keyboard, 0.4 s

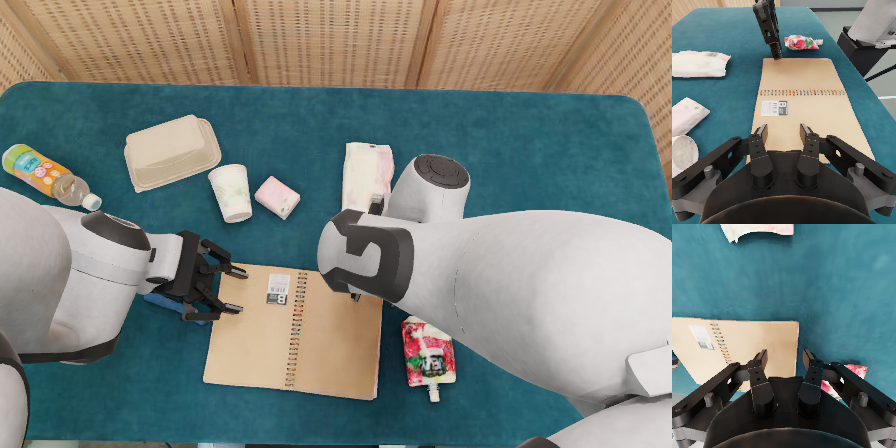R 80 824 191, -17 95 -25, 98 15 -10, 56. L -163 822 197, 69 72 -7, -9 -1 -100, 50. Camera 865, 1 93 37, 100 -1 0

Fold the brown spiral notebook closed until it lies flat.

L> x1
